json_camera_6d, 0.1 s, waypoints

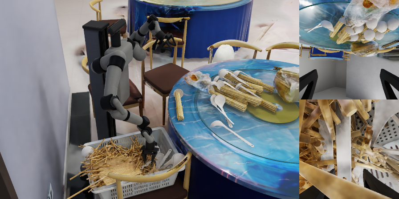R -7 380 1801, -9 98 20, 96 14 -24, 39. L 152 -346 1970, 73 67 10, 35 -51 79, 89. Camera 1136, 0 -83 -56
{"right": {"position": [-0.007, 0.380, 1.801], "rotation": [0.259, -0.172, 0.950, 0.962, 0.135, -0.238], "gripper": 0.039}, "left": {"position": [0.152, -0.346, 1.970], "rotation": [-0.582, 0.540, 0.608, 0.353, -0.506, 0.787], "gripper": 0.089}}

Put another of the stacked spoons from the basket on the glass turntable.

{"right": {"position": [-0.011, 0.394, 1.808], "rotation": [0.262, -0.180, 0.948, 0.960, 0.146, -0.238], "gripper": 0.000}, "left": {"position": [0.152, -0.346, 1.970], "rotation": [-0.582, 0.540, 0.608, 0.353, -0.506, 0.787], "gripper": 0.089}}
